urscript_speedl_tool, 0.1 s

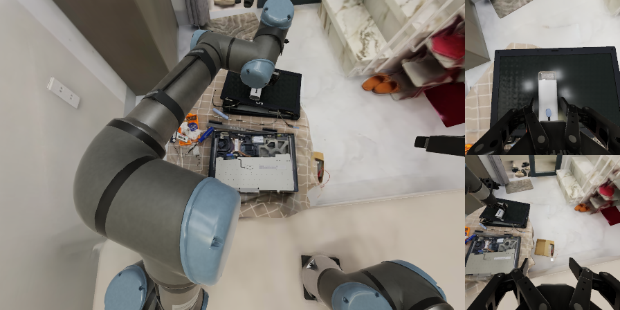R 400 303 124, 3 88 48, 100 -1 -6, 88. L 91 557 501, -3 98 21, 97 8 -22, 61. Camera 628, -3 95 32, 100 3 0

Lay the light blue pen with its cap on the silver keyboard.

speedl(in_tool([0.000, 0.000, 0.000, 0.00, 0.00, 0.00]), a=5) # right
rq_move(0) # right
speedl(in_tool([0.009, -0.015, -0.082, 0.00, 0.00, 0.00]), a=5) # left
rq_move(87) # left
